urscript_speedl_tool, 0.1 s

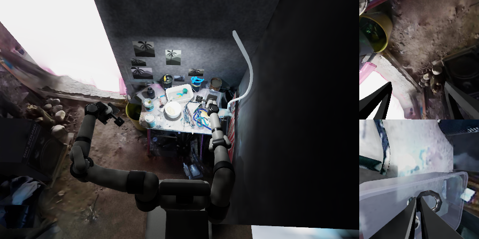R 249 1258 804, 2 78 63, 24 -61 75, 6. L -393 1063 553, -17 98 12, -59 -1 -81, 70. Camera 1292, 2 89 46, 100 -2 0

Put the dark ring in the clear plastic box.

speedl(in_tool([-0.005, -0.013, 0.004, 0.00, 0.00, 0.00]), a=5) # right
rq_move(196) # right
speedl(in_tool([0.000, 0.000, 0.000, 0.00, 0.00, 0.00]), a=5) # left
rq_move(57) # left
